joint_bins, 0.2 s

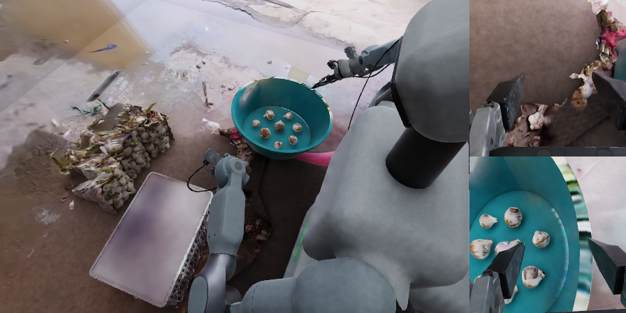R joints -136 11 45 51 109 -11 -44, 214 -784 230, 60 2 -80, -40 -85 -33, 65. L joints 24 -72 42 -94 -99 24 -54, 460 -146 228, 42 -42 -81, -27 -90 33, 65. Camera 168 295 1145, 23 -47 -85, -90 -44 0

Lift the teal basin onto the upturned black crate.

157 132 104 120 120 128 127 166 128 126 131 133 130 128 131 166
